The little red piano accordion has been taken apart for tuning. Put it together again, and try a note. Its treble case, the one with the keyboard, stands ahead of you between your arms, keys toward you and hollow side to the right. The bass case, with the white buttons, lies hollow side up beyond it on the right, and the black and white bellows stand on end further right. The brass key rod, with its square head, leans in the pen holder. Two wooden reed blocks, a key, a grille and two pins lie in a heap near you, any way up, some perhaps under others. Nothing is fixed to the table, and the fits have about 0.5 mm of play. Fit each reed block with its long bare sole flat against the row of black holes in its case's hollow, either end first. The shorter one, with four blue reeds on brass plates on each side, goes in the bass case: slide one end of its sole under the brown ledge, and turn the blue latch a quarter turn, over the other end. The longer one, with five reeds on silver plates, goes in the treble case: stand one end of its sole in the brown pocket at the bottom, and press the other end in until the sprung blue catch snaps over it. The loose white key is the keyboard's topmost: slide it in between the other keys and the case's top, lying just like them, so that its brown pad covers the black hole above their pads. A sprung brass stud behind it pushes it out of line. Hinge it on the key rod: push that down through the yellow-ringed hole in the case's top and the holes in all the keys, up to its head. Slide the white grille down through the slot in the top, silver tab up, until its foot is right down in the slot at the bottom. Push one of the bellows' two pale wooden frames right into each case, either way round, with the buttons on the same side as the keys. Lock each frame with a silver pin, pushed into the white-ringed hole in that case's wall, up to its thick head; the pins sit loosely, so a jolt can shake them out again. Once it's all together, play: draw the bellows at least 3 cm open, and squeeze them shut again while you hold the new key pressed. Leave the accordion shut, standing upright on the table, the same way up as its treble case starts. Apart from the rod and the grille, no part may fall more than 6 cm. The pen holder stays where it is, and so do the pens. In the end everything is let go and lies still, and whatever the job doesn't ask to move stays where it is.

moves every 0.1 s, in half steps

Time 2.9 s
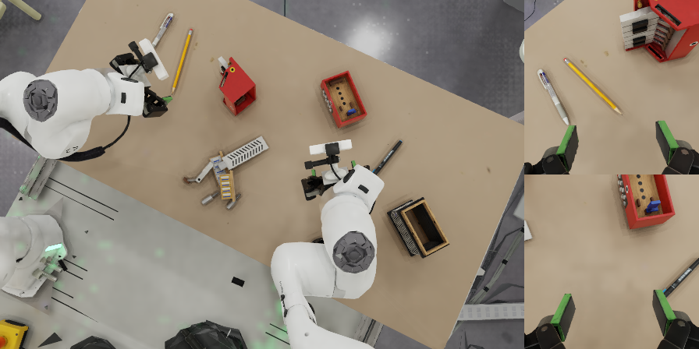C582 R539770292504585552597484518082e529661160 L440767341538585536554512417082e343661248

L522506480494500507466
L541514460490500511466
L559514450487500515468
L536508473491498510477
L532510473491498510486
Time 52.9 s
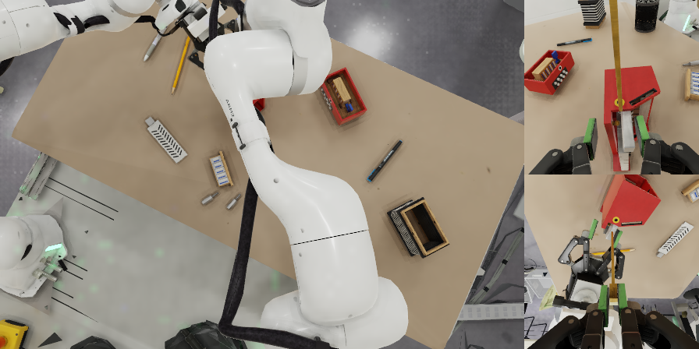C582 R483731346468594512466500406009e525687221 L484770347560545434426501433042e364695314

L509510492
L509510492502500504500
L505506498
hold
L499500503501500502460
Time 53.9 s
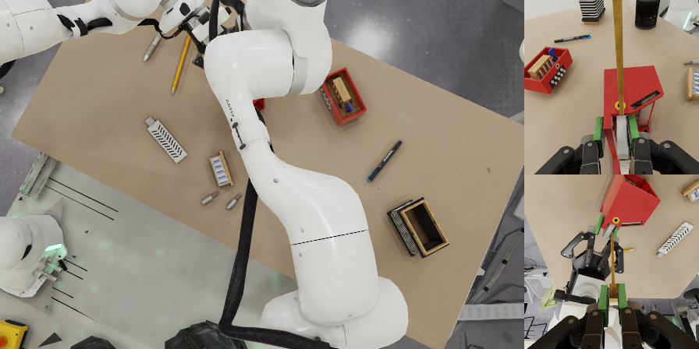C582 R483731346468594512466500406009e525686221 L486772346559547434426500433025e365695313

L498500501500500500476
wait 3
R507500490500498500491
R514500483
R518498481500496500491
R513500485
R509502490
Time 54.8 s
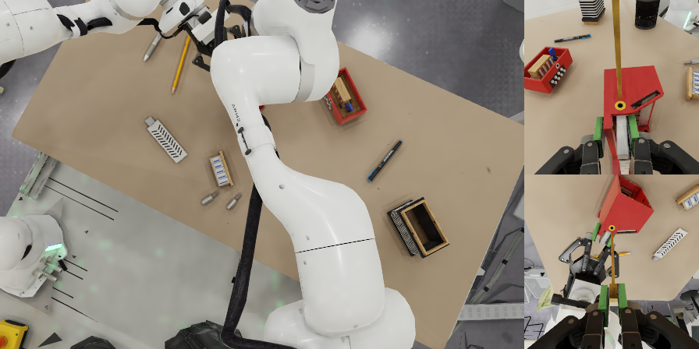C582 R486731343468594511468500405009e526683218 L485772346559547434426500433025e365695313

R509502490
R510498489500498500491
R510500489
R506502493
hold
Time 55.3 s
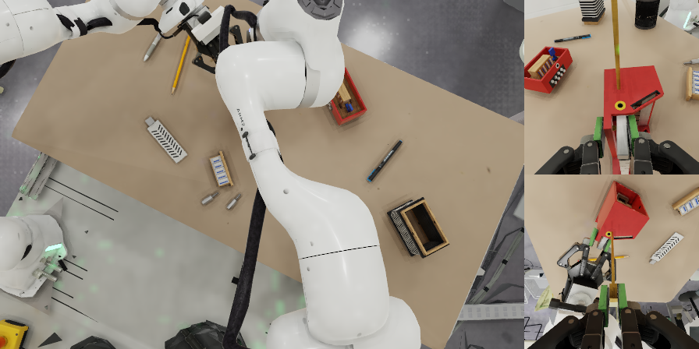C582 R489731340468594511468500405009e527681215 L485772346559547434426500433025e365695313

hold
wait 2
R495502504501498497491
R490506507
R489508509
R491508508503500497491
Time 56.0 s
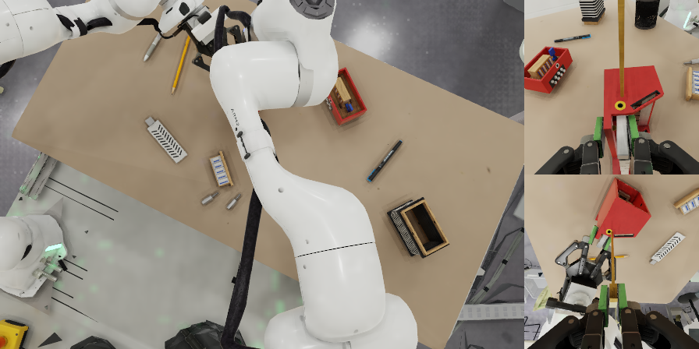C582 R487733341469594511470501405009e526681216 L485772346559547434426500433025e365695313

R495506509
R492506506502500495491
R497504503
R500500504
hold
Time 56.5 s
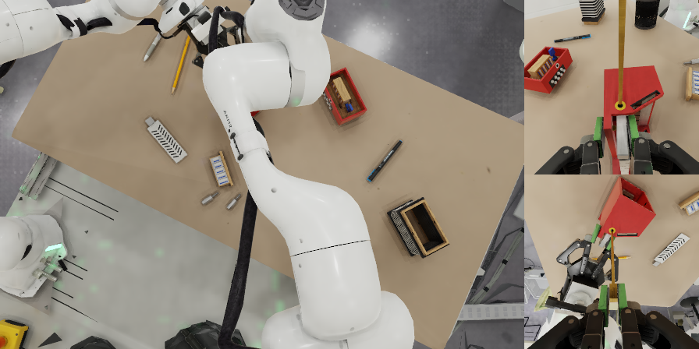C582 R485733342471595512470503405009e525682216 L485772346559547434426500433025e365695313

hold
hold
hold
hold
R500506500
R500510500
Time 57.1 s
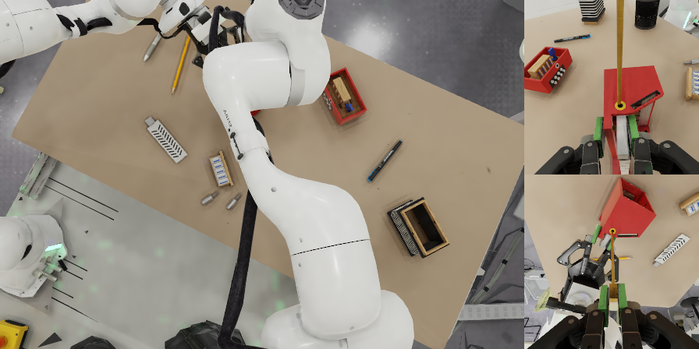C582 R485734342471595512470503405009e525682217 L485772346559547434426500433025e365695313

R500514500
R501514502
R502514499
R502514499
R502510499
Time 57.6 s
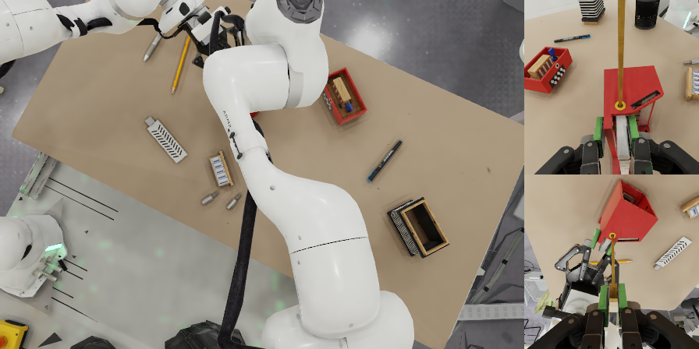C582 R485737342471595512469503405009e525682216 L485772346559547434426500433025e365695313

R502510499
R503512501
R501510502
R500504500
hold
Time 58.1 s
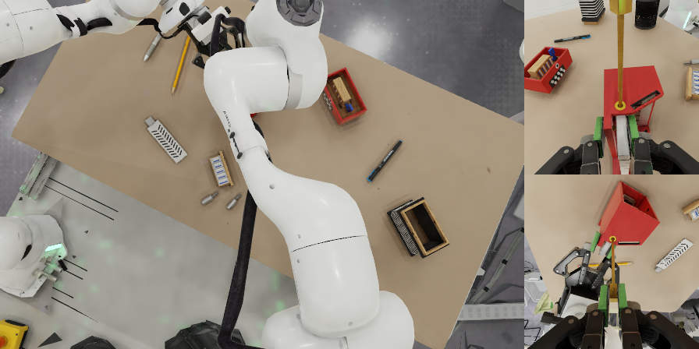C582 R486739343471595512470503405009e526682216 L485772346559547434426500433025e365695313

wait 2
R500524500
R503548501
R503566501
R503588497
R499594503
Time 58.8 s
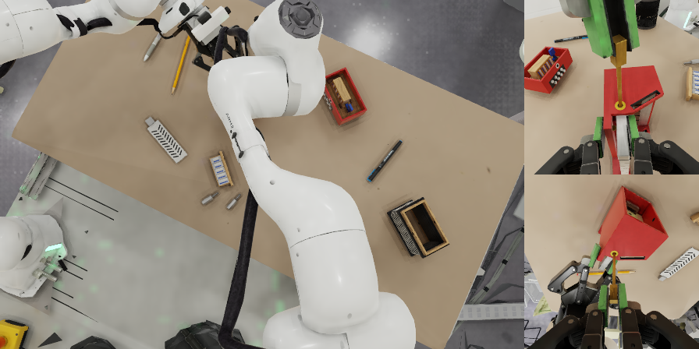C582 R486751343471595512469503405009e526682216 L485772346559547434426500433025e365695313

R497556499
R499526498
R499526498
R500528500
R498522501
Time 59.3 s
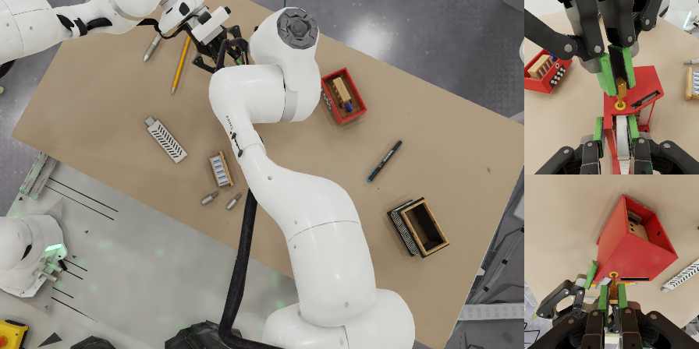C582 R486760343471595512470503405009e526683217 L485772346559547434426500433025e365695313

R498516501
R498512501
R498512501
R498516501
R498516501
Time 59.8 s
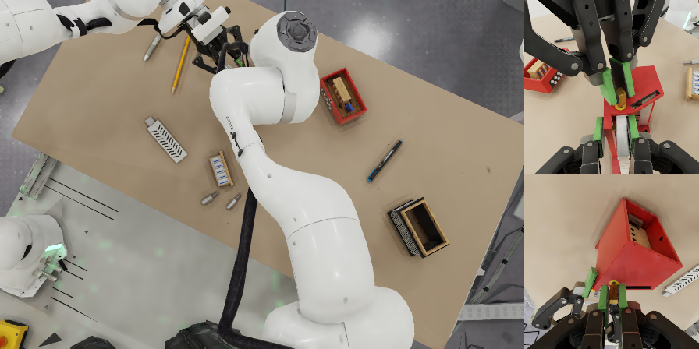C582 R486763343471595512470503405009e526683218 L485772346559547434426500433025e365695313

R498510501
hold
hold
hold
hold
R498500501501500502514 L501500502500500500514
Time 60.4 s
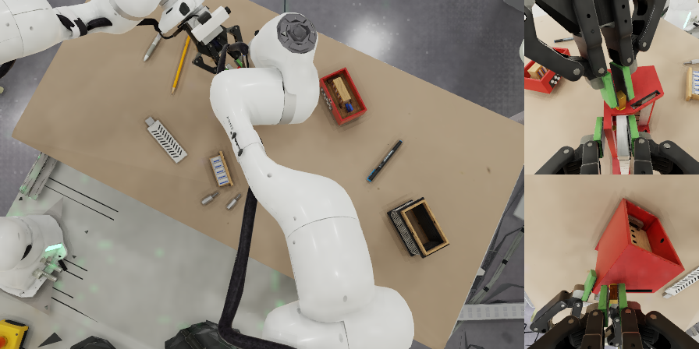C582 R486764343471595512470503405009e526683218 L485772346559547434426500433025e365695313

R500500500500500500512 L501500502500500500512
R500494500500500500512 L500498500500500500512
R505490498500500500505 L497500499500500500505
R520460487501496502500 L493496505
R533434477503490503500 L489492509
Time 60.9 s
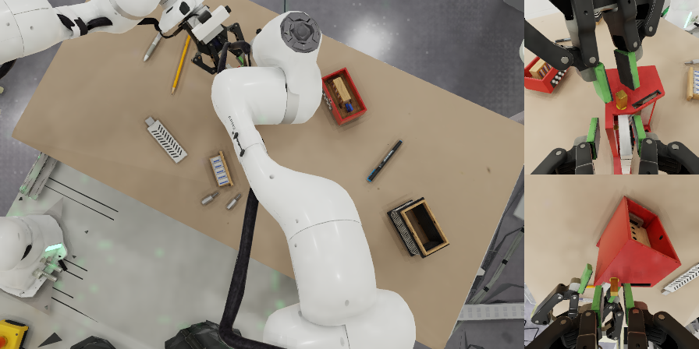C582 R488759342470594513472504404021e527681215 L485771347560547434426500433036e365694313

R543446455515470509500 L477480521
R543480439526454515500 L465470531503502501500
R547512433531450517500 L468454516514502507500
R543504435533450516500 L477442493523504512500
R538494437535452515511 L490442457532506519500
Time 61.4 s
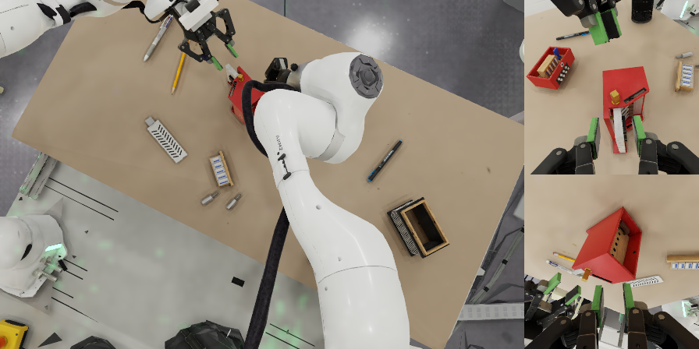C582 R499753328452586519511528405022e532670199 L479760349555557439424504435036e363687307

R541496438537454514511 L491454445537506519500
R544500437541456513509 L489474435537506519500
R538498437542456512500 L487484431537506519500
R539498435544458511500 L486496429535508520500
R540498437544460511500 L488502429535508520500
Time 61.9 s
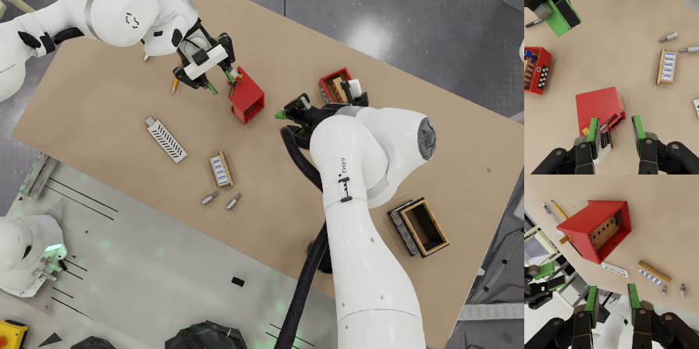C582 R509753313435571526541562433032e533664185 L477754332540582459418511443036e363670283

R541496438546462510500 L488514429533508520511
R541496438548464510500 L486520429532506519511
R542496436552466508500 L487528431530508519509
R539496435552468508500 L487534436530508519500
R540498437553470507500 L491540440529508520500
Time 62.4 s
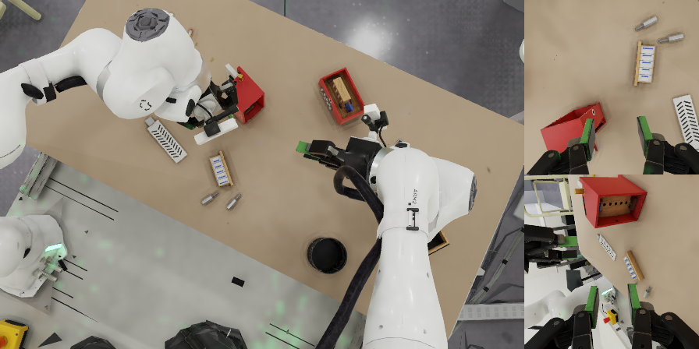C582 R520752297421553532550585484032e534662177 L475759314522596481412511454047e363664264

R541498438553472507500 L490544443528508518500
R541496438555474506500 L488550448528508518500
R540494437557476505500 L490554452529508520500
R540496437557480505500 L491558456527508521500
R540498437557482505500 L494562461526508519500
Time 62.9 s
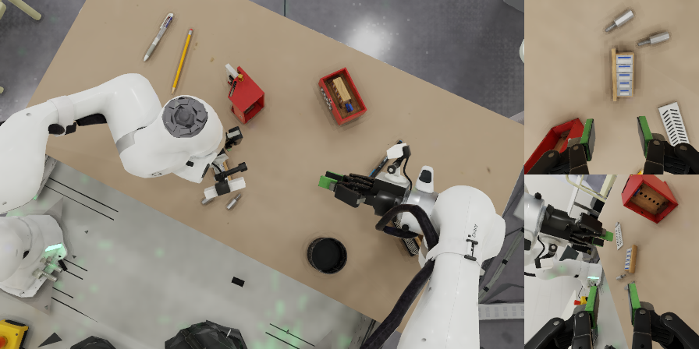C582 R531751282412531535544581539032e537662174 L472773300503600504407505463047e364664260

R541498438559484505500 L496568471523508518500
R541498440559486505500 L498570475523506518500
R525500463535492504500 L501540488514504511500
R507500486508496503500 L502512499505500502500
R493498503 L497492508
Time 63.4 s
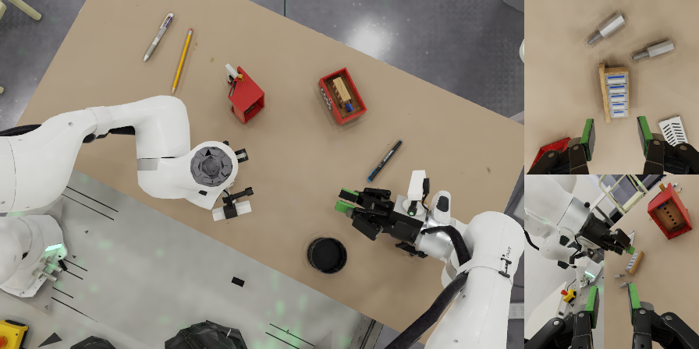C582 R537750273408517536538565566032e542663176 L472783296495598516406500467047e369666266

R496498500 L496498502
R502502495
R500502496
hold
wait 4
L497520503
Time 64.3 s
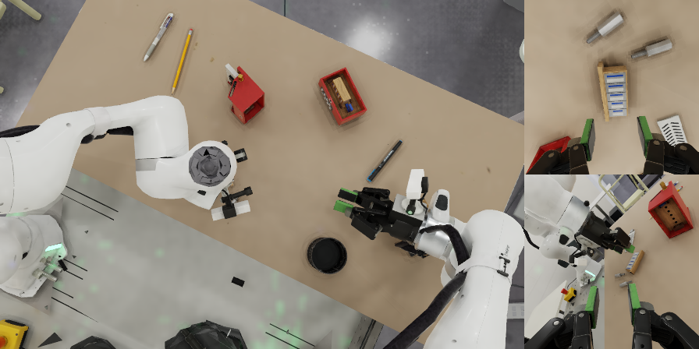C582 R537750273408517536538565566032e542663176 L471783296495598516406500467047e369666266

L496536506
L497540508
L501528506
L499518503
L498518501
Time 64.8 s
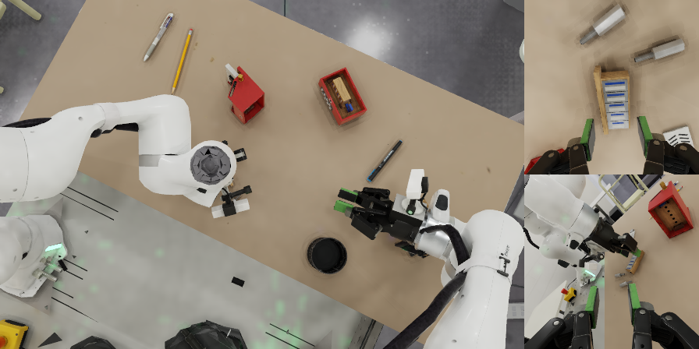C582 R537750273408517536538565566032e542663176 L471791298495599516406500467047e371668270

L499518503
L499510503
L500510500
L498512501
L499516503
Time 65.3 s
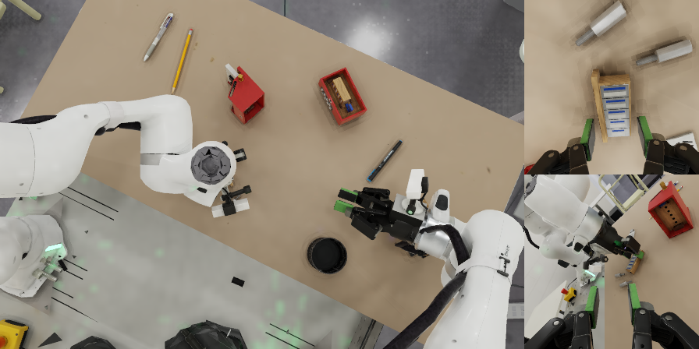C582 R537750273408517536538565566032e542663176 L471794298495599516406500467047e372669272

L499514503
L500506500
hold
L500500500501500502460
L498500501501500502460
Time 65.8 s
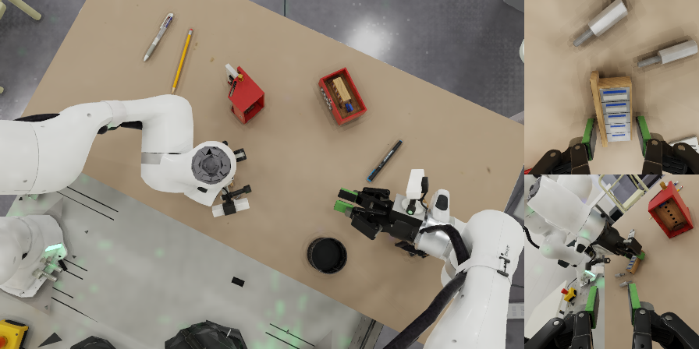C582 R537750273408517536538565566032e542663176 L471796298494598516406500467040e373669273

L500500500500500500460
L500500500500500500465
L500500500500500500465
L497500499500500500465
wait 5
L502466499501494497490
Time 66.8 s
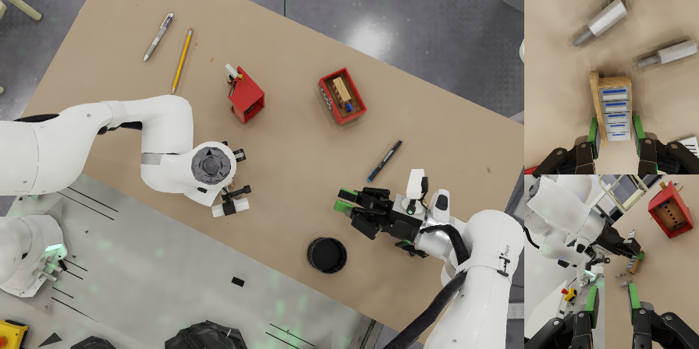C582 R537750273408517536538565566032e542663176 L470795298494598517406500467035e373669273

L502432499503488497490
L504432498510468489490
L506464493514450483490
L509496492514446476490
L508494499513446475490
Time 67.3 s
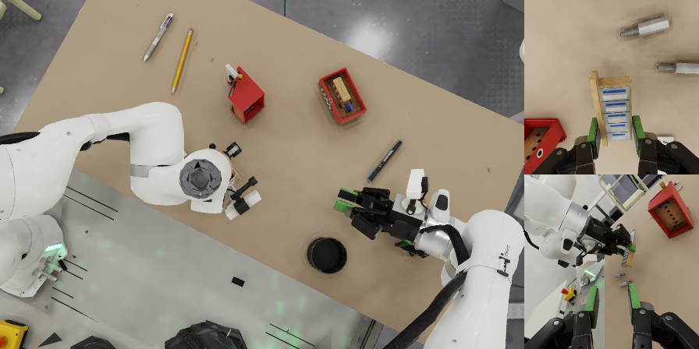C582 R537750273408517536538565566032e542663176 L472785297501597524426517434035e368665263

L508482499515446474490
L507484495515448474490
R465510515 L508488494511448471490
R429520531 L508488499510448469490
R406530544 L508486499510450467490
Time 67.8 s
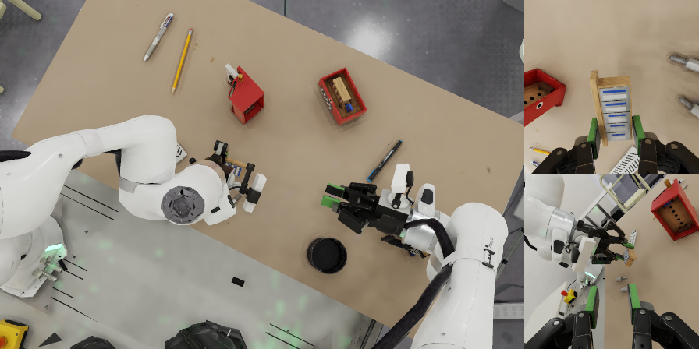C582 R528753276408517535537565566032e541663177 L474781296511593536474538411035e365664256

R412530543 L509486496510450467490
R422524541 L509486496507450466490
R417528541 L509486496507450466490
R414528542 L511486495504452463490
R416528543 L509486496505452461490
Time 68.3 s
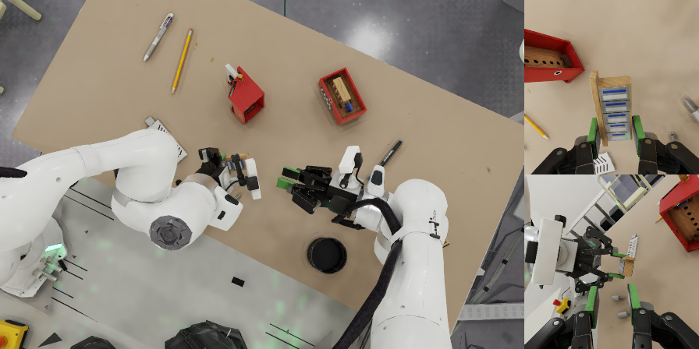C582 R506759287408517535537565566032e538664182 L476777295519586547530541414035e362663252

R418526543 L509486496503454462490
R418526543 L508486494503454462490
R452516525 L509484496501456458490
R489506509 L508484499503456457490
R511498500 L505492498502476475490
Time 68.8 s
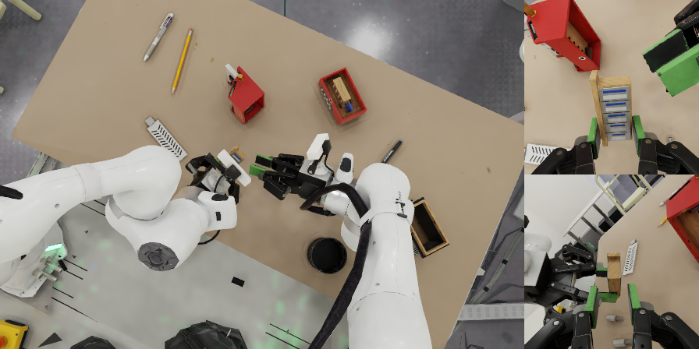C582 R493763293408517536538565566032e536665188 L478774294527577557572523435035e361663248

R503498497 L504496500502494495490
R497500497 L502498504
L503498503
L504498498
L504498498
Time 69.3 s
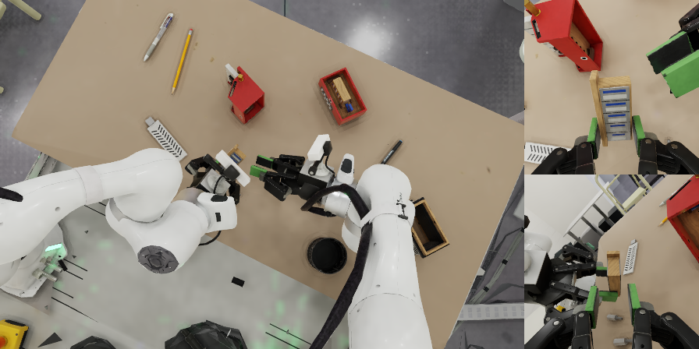C582 R493763293408517536538565566032e536665188 L478774294527577558573522436035e361663248

hold
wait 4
R481506506
R468508512
R463512514
R473510514
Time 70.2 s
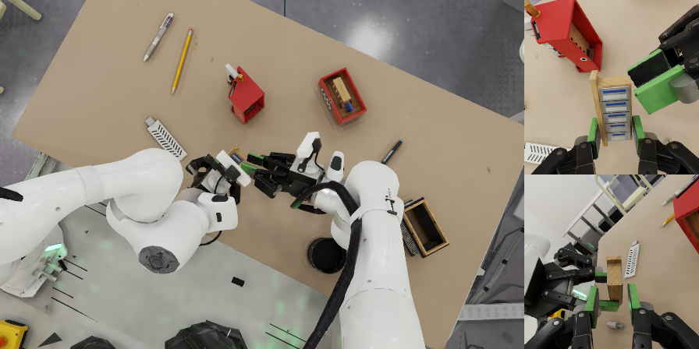C582 R487764295408517536538565566032e535666189 L478774294527577558573522436035e361663248

R482506510
R482506508
R487504506
R490504507
R490504507
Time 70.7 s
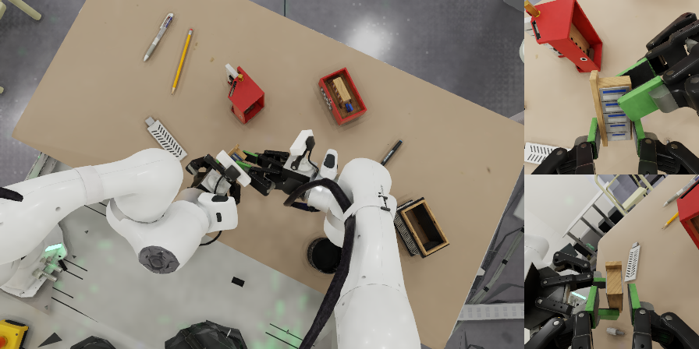C582 R484765296408517536538565566032e535666191 L478774294527577558573522436035e361663248

R484506507
R485506506
R493504505
R500502504
R501502502500498500468
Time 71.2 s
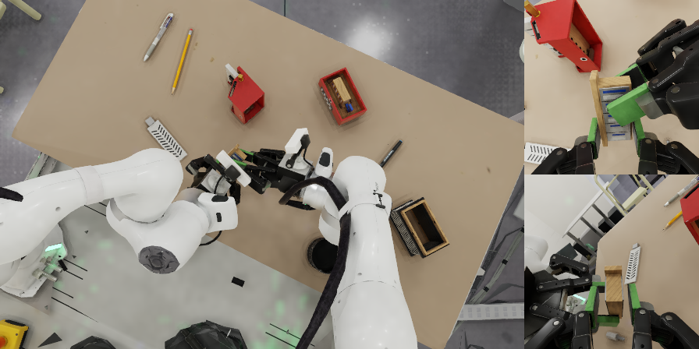C582 R482766297408517536538565566031e535666192 L478774294527577558573522436035e361663248

R499502503500498500468
R500502500500498500470
R499500498500500500480
R499500498500500500481
R499500498500500500481
R500500500500500500481
hold
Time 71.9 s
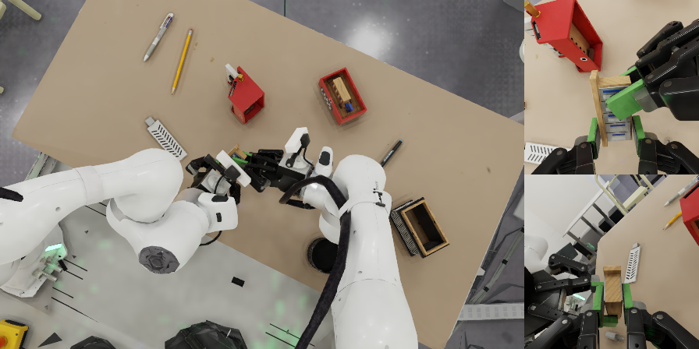C582 R482766297408517535538565566019e535667192 L478774294527577558573522436035e361663248

L500500500500500500514
L500500500500500500512
L499498498500500500512
L498494496500500500506
L487466480498504501500
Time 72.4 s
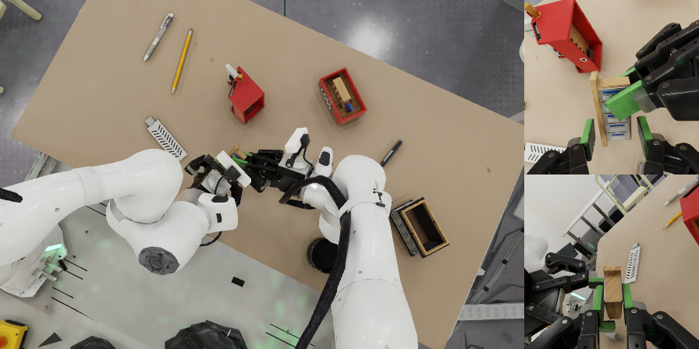C582 R482766297408517535538565566019e535667192 L478772293528577558573522435047e360662247

L477438467495508502500
R514490522515508485490 L477434493488522507500
R514490522515508485490 L487466515489524509500
R518480531519512479490 L498488540482528510500
R507494516513506485490 L500488524487524510500
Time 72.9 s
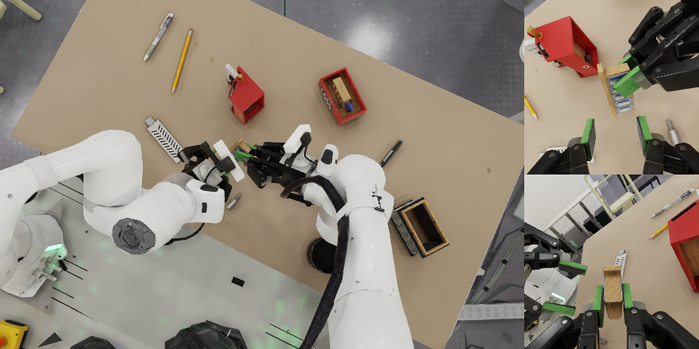C582 R485764302413524543549552570019e533665188 L475762295532583545557520421047e351662241

R527502541519514479490 L497474532486530508500
R516506526513508485490 L496484530490526507500
R526510545519512479490 L496490545485530505500
R512508527515506485490 L497494534489526505500
R528522549518512477490 L500490546486530502481
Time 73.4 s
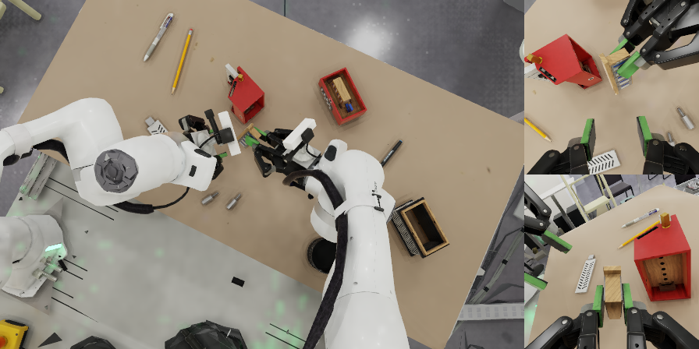C582 R491765310422531554562530572019e532665188 L474757305537589528535515407045e348661247

R515520528513506485490 L500494539489528500481
R528528549519512479490 L499496553485532500483
R515516528515506485490 L499496542489528500493
R523536538518514477490 L499496553488532499500
R509526520514506483490 L501500541492528497500
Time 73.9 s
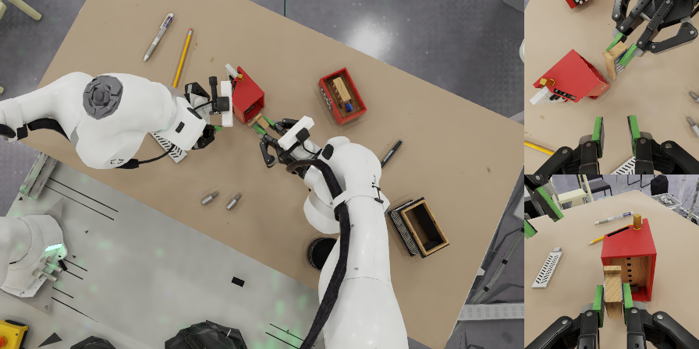C582 R496770318431534564570509571019e533667193 L474756316541590511511507401027e350661254

R520544535519514479490 L500502559488534497500
R510524524515506485490 L501500543490526498500
R508516514506506493490 L502504560486532493500
R496498500 L502506539492526492500
R503494501 L499512568488536488500
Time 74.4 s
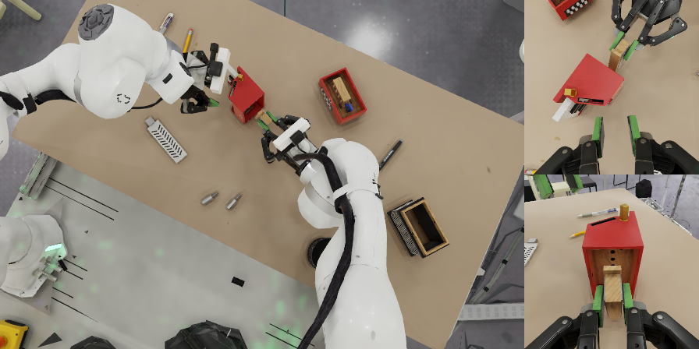C582 R499776322438535570574496567019e533669197 L473757331546588490481498402027e359664264

R500502500 L500516579488548483500
L499524601481556478500
L500534594483554472500
L506532578486552469500
L504542568487548464500
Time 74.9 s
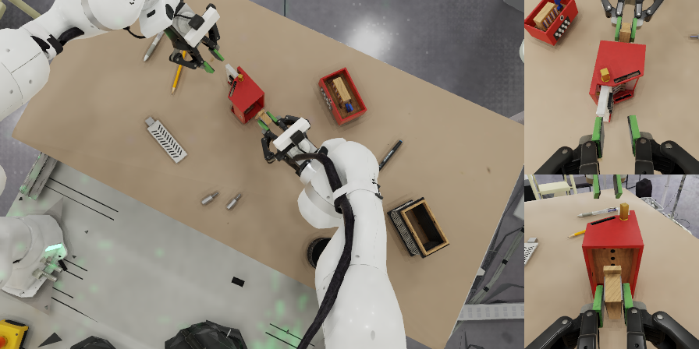C582 R499776322438535570574496567019e533669197 L472766352552573456438498422027e376675284

L501548563486548463500
L505530535491528475500
L506506513498506495500
L507484490
L500494491
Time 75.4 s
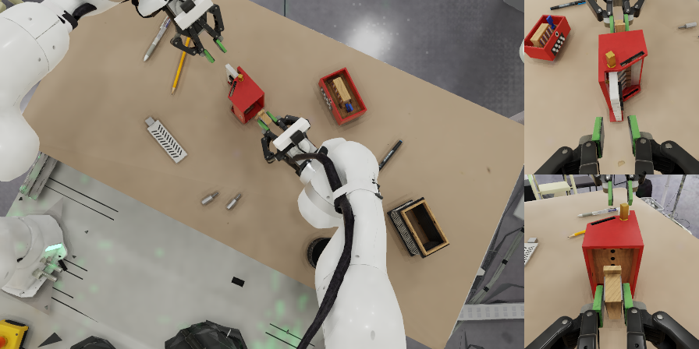C582 R499776322438535570574496567019e533669197 L472770358553564445426503433027e381686297

L495510502
L499504503
L502496499
hold
hold
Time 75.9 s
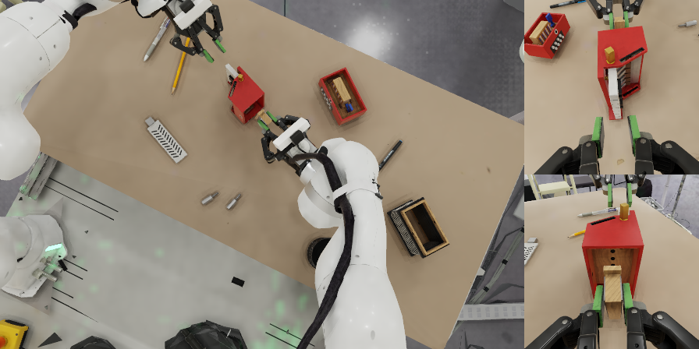C582 R499776322438535570574496567019e533669197 L472770358553564445426503433027e381686297

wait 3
L510512489498500501500
L520522480
L522526480497500503500
L519520487
L511512491
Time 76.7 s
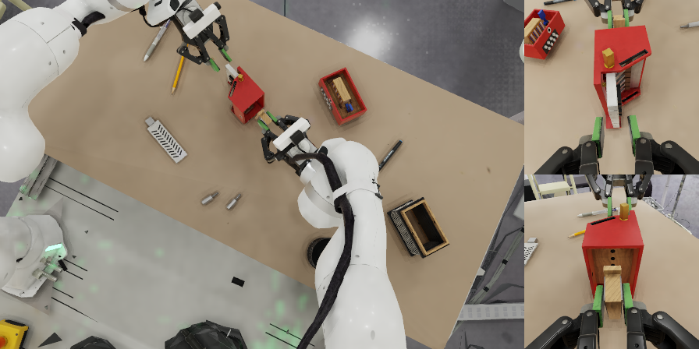C582 R499776322438535570574496567019e533669197 L475775354552564443426500433027e383687297

L513512490
L513512490
L509508496
L507506497
L508508494
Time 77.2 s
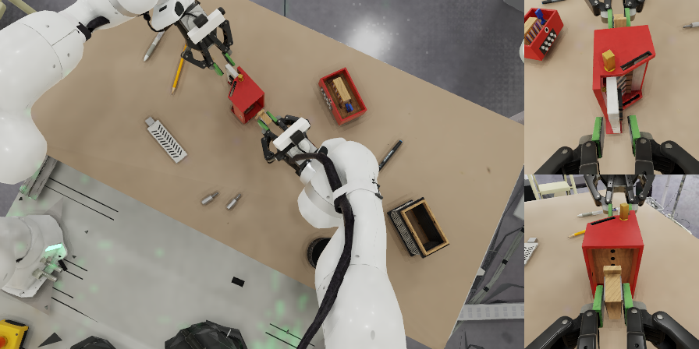C582 R499776322438535570574496567019e533669197 L477777352552564443426500433027e384687296

L509510492
L508510494
L505504498
hold
L503500501498500501473
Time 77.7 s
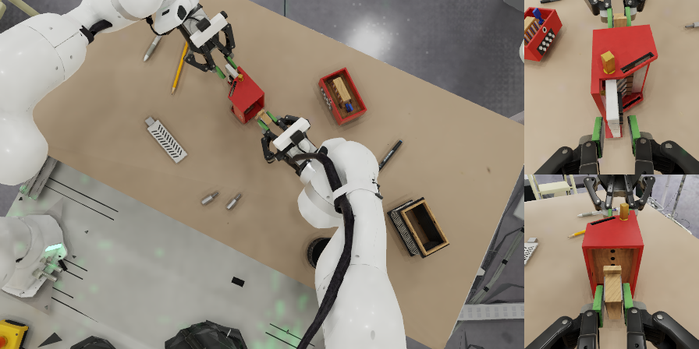C582 R499776322438535570574496567019e533669197 L478778351552564443426500433027e384688296

L503500501498500501473
L503500501500500500475
L501500502500500500484
L500500500500500500489
L500500500500500500489
L500500500500500500489
hold
R488502512499500503490
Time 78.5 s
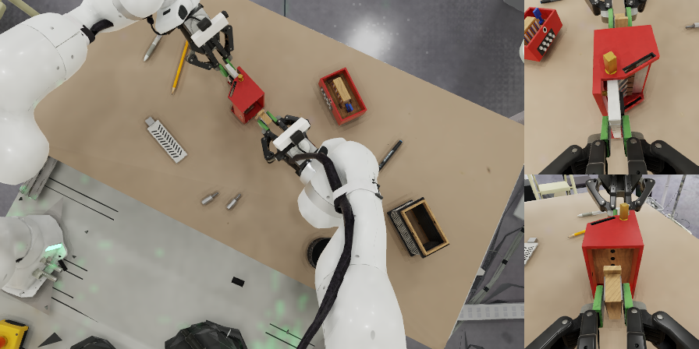C582 R499776323438535570574497567019e533669198 L479779351551564443426500433012e385688296

R476504526498500505490
R470508535
R475508533497500503490
R488502516
R493500510
